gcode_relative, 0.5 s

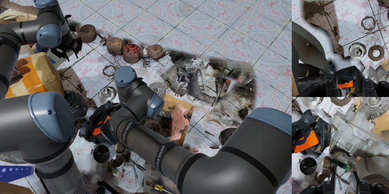R 477 67 322, 0 0 -100, 19 -98 0, 34. L 692 358 427, -1 -1 -100, 48 -88 0, 38. Camera 74 -32 1254, 46 3 -89, 7 -100 0

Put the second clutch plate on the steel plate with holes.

T1 G91 G1 X-33.8 Y-29.1 Z4.1 A0.1 B0.0 C1.7 S34.9
T2 G91 G1 X0.0 Y0.0 Z0.0 A0.0 B0.0 C0.0 S37.8
